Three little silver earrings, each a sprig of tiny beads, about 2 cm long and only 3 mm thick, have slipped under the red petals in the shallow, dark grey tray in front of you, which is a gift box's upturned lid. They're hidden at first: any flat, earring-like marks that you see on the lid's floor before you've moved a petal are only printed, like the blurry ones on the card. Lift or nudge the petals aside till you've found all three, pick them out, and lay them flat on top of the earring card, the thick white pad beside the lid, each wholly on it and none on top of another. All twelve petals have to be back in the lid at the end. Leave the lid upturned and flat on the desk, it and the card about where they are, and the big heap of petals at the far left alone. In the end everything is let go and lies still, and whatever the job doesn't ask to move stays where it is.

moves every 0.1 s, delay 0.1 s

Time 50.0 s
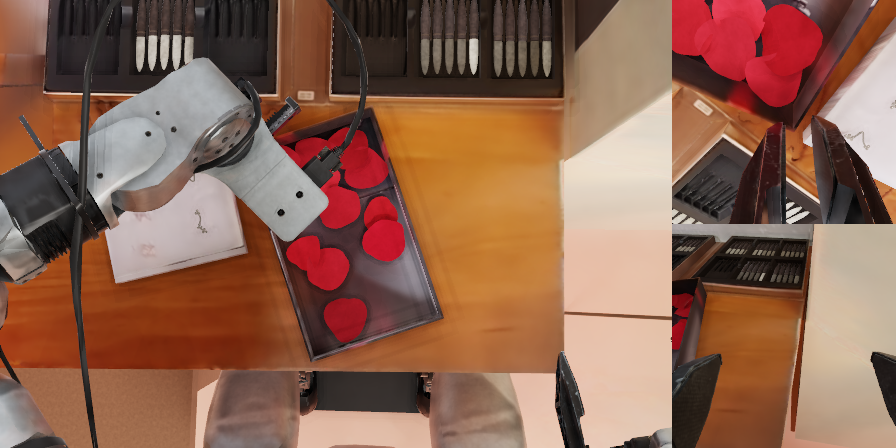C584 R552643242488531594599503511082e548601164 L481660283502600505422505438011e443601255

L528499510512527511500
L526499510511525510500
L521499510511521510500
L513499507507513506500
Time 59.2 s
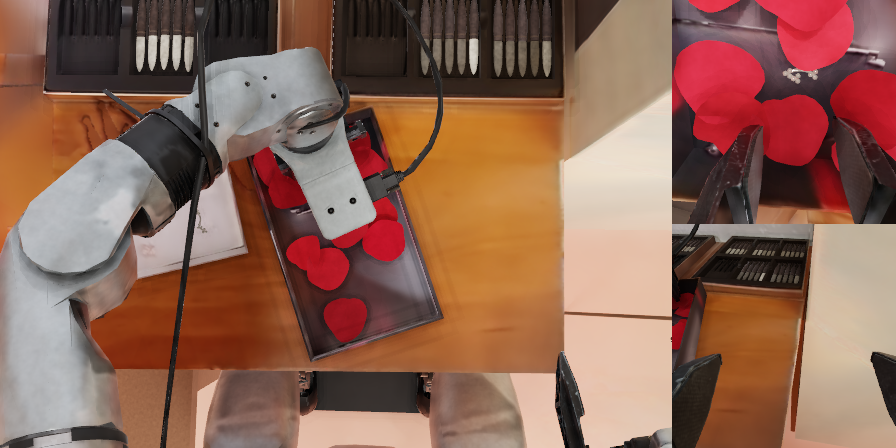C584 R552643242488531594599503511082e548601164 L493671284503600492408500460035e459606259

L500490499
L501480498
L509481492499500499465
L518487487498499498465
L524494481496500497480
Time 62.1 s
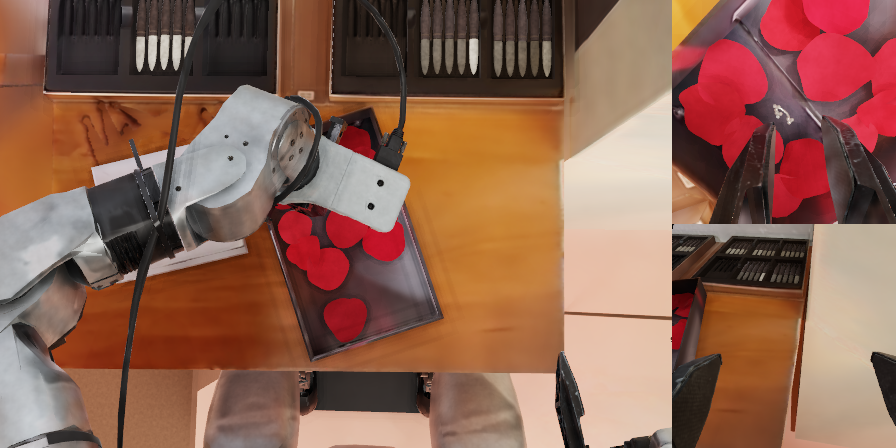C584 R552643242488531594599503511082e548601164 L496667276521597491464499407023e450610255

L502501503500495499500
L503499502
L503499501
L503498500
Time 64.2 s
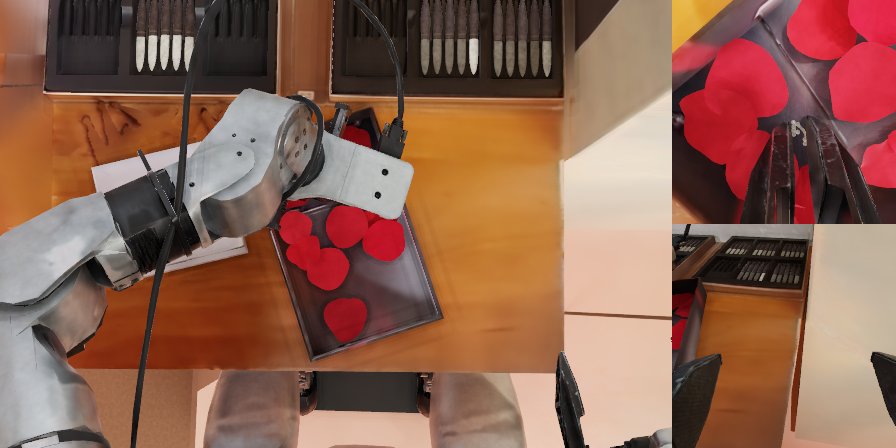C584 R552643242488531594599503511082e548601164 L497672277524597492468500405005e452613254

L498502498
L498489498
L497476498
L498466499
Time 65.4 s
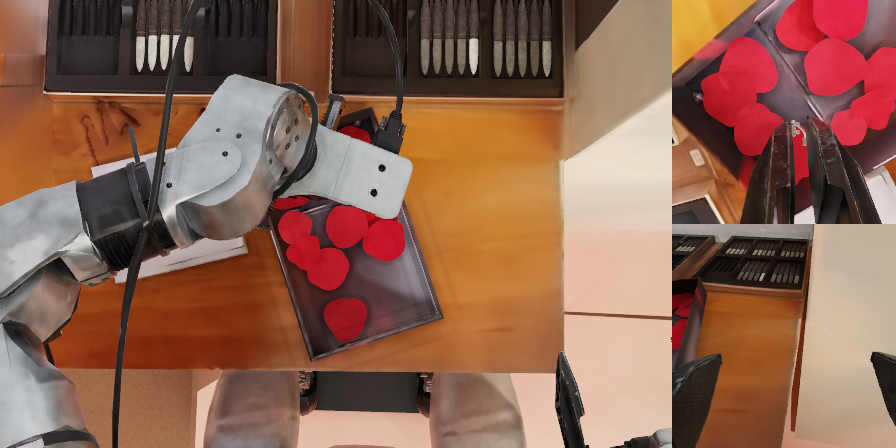C584 R552643242488531594599503511082e548601164 L495661276522597491468499405005e449607255

L501497502
L500498501
hold
hold
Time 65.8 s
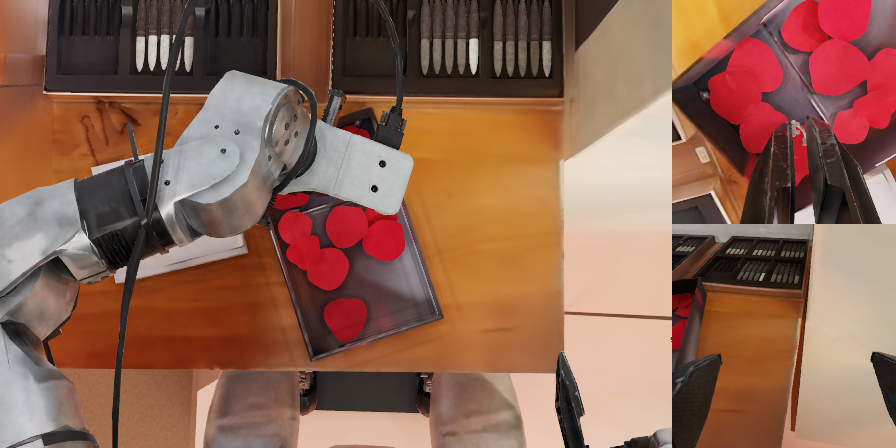C584 R552643242488531594599503511082e548601164 L495660277523597492468500405005e447607255

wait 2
L491500498
L481500497
L463499493
L450499489
L443498486
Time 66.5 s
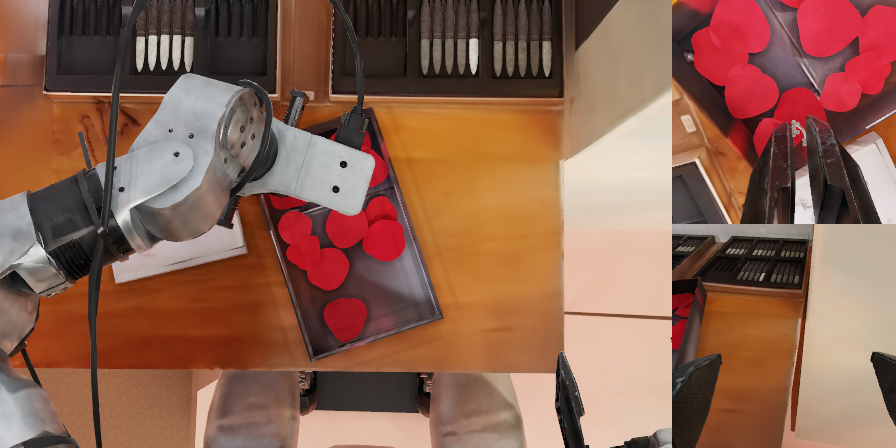C584 R552643242488531594599503511082e548601164 L482659276521597493471500404005e439604250

L442498486499503498496
L444503487499503498496
L447509488499503497496
L464520492500502498496
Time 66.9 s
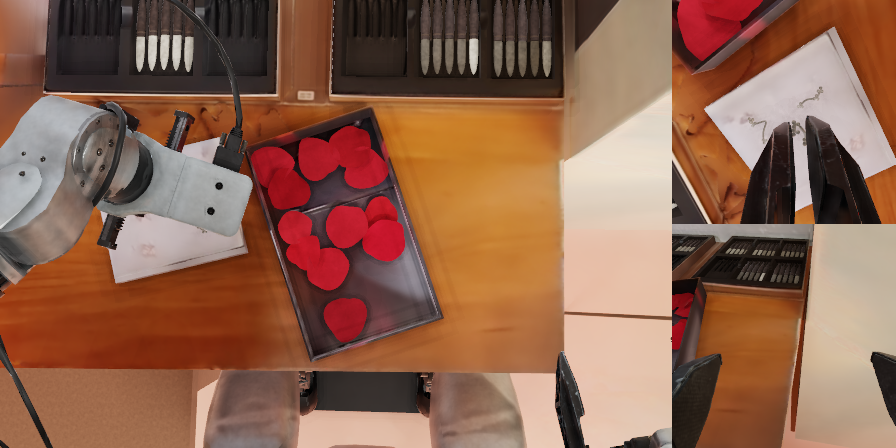C584 R552643242488531594599503511082e548601164 L460660272522597491469498405005e428600240

L480527495
L493524498
L494519497
L496511497499500501514
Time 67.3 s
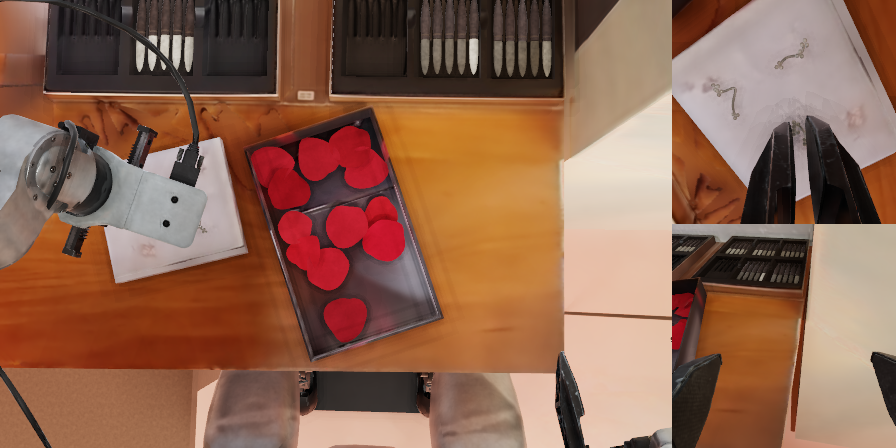C584 R552643242488531594599503511082e548601164 L456667272524597492467501405005e427601237

L496508496498500501509
L496505495498499501505
L497505495
L497504495
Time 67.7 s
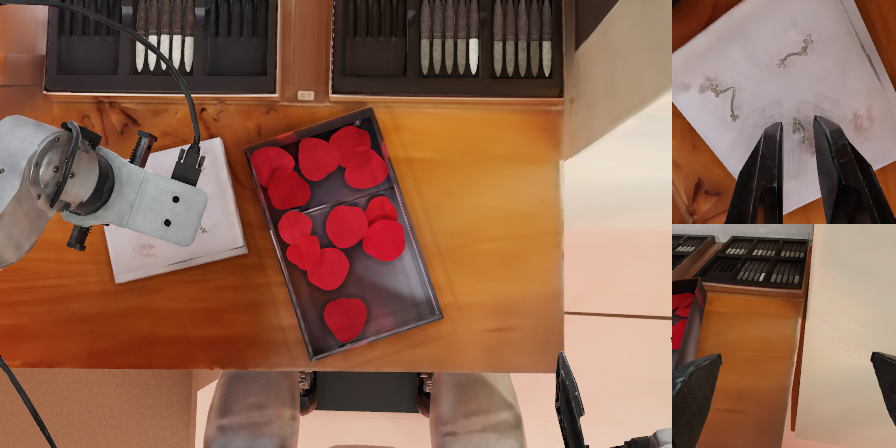C584 R552643242488531594599503511082e548601164 L456667272524597492467500406014e427602237

L496504495
L497503497
L498502498
L498501499
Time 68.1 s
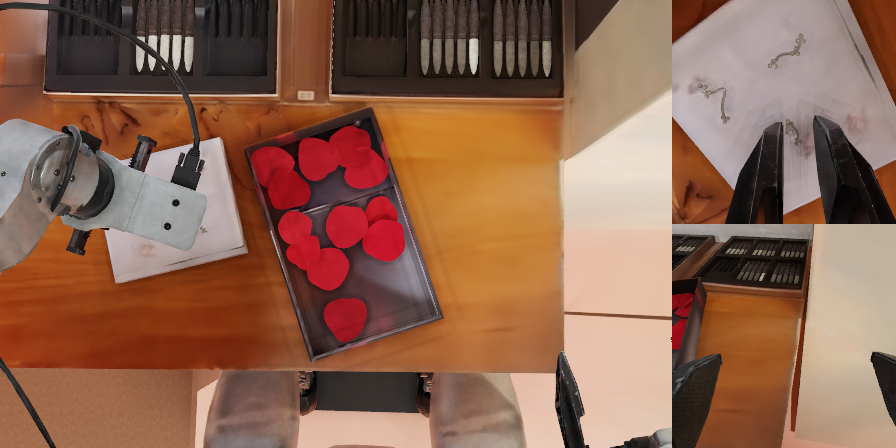C584 R552643242488531594599503511082e548601164 L456668271523597491468499405014e427602237

hold
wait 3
L500486501
L500472502
L502456506499497494532
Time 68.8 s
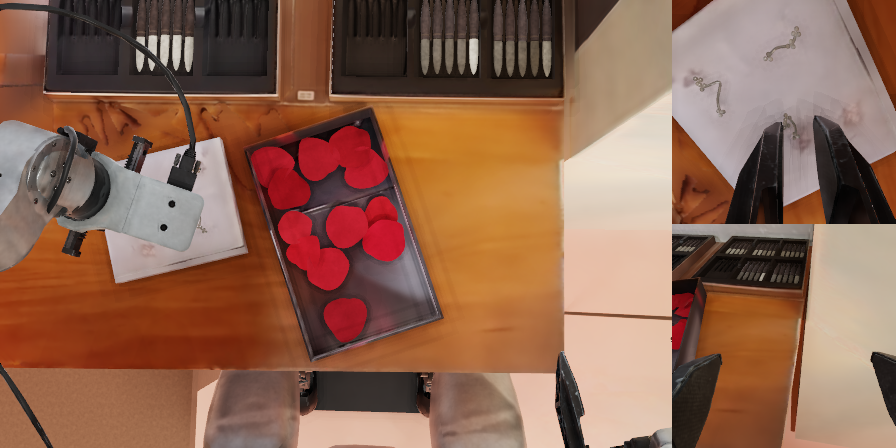C584 R552643242488531594599503511082e548601164 L454665271521597491468498405014e426600236

L507448509498493487532
L507453509498492486519
L507459509498493488500
L506475506499497492500
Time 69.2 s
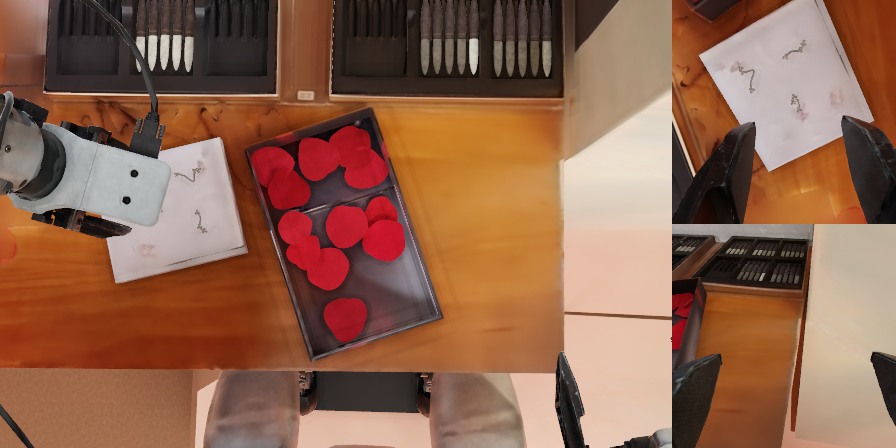C584 R552643242488531594599503511082e548601164 L455650273533594490476498403045e424594235

L504487504500498496500
L503495503
L502496503
L502496503
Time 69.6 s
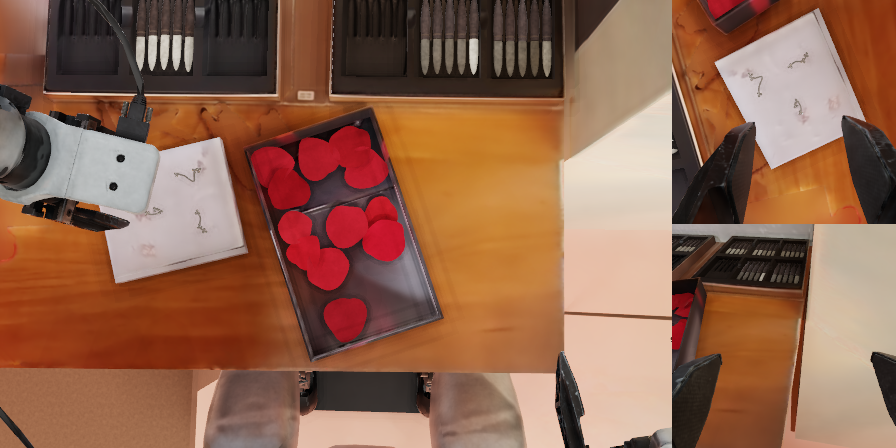C584 R552643242488531594599503511082e548601164 L455648274535593490477498403045e424593235

L502496503
L502496503
L501498502
hold
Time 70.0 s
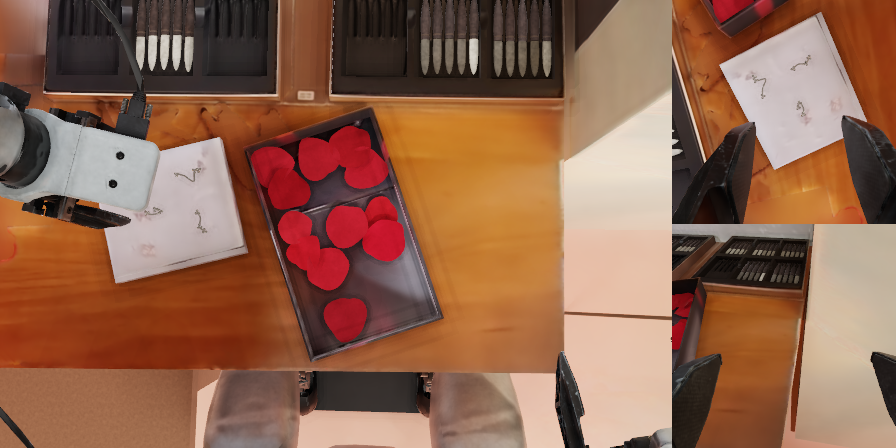C584 R552643242488531594599503511082e548601164 L456647274536593491477499403045e424593235

hold
hold
hold
hold
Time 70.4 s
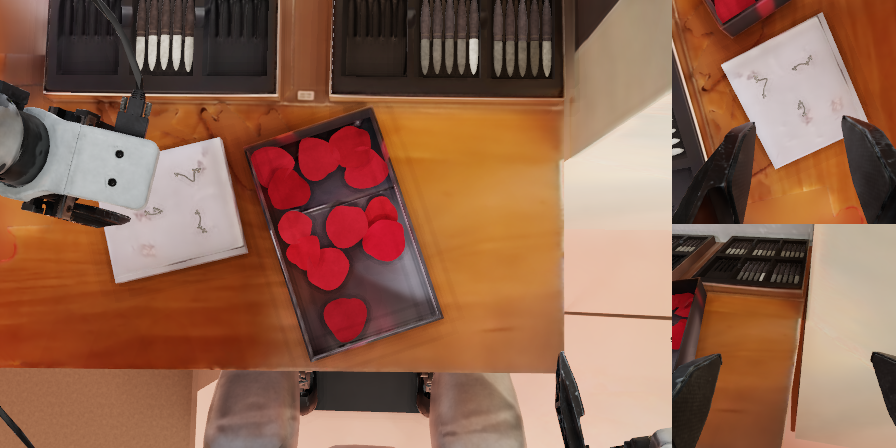C584 R552643242488531594599503511082e548601164 L456647274537593491478499403045e424593235

hold
hold
hold
hold
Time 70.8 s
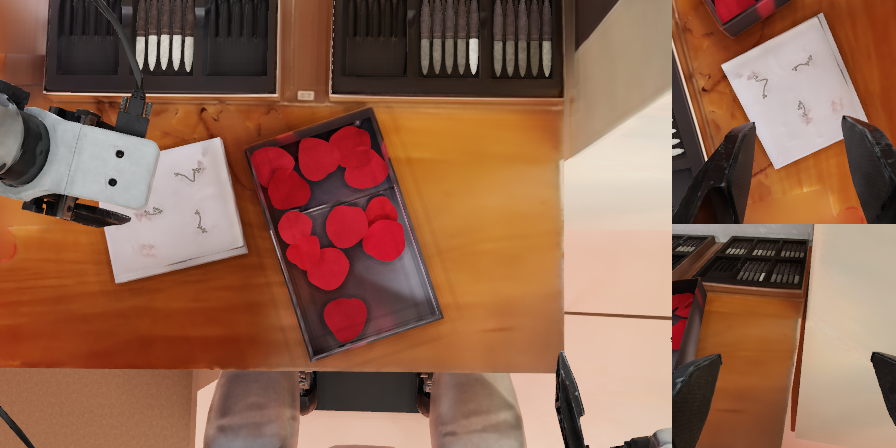C584 R552643242488531594599503511082e548601164 L456647274537593491477499403045e424593235

hold
hold
hold
hold
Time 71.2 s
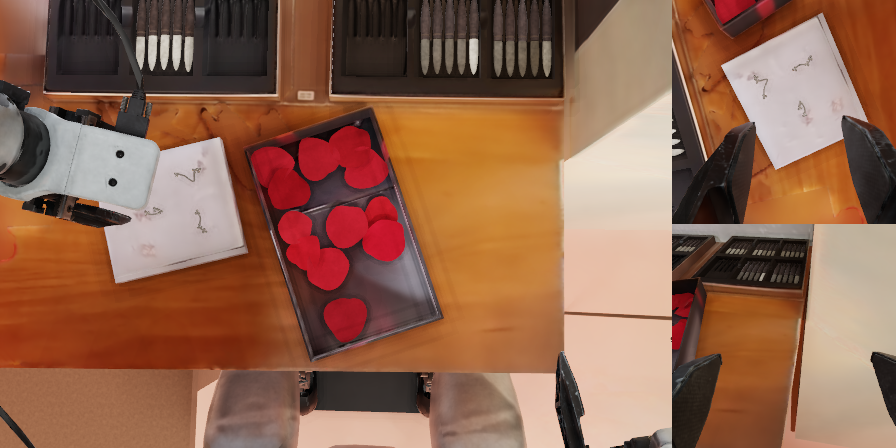C584 R552643242488531594599503511082e548601164 L456647274537593491477499403045e424593235

done
